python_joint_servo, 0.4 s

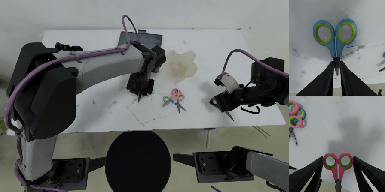R joints -14 75 36 -36 -13 -38, 244 -334 61, 30 15 -94, 43 -90 0, 62. L joints -47 132 102 -62 0 -31, 297 -2 30, -2 2 -100, -27 -96 -1, 13. Camera 57 0 548, 40 -3 -92, -4 -100 2
right.servo_j([-0.243, 1.306, 0.633, -0.632, -0.222, -0.668])
right.gripper.move(0.062)
left.servo_j([-0.812, 2.297, 1.784, -1.086, 0.003, -0.542])
left.gripper.move(0.013)

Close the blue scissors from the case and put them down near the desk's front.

right.gripper.move(0.021)
left.servo_j([-0.817, 2.327, 1.789, -1.041, 0.001, -0.557])
left.gripper.move(0.000)
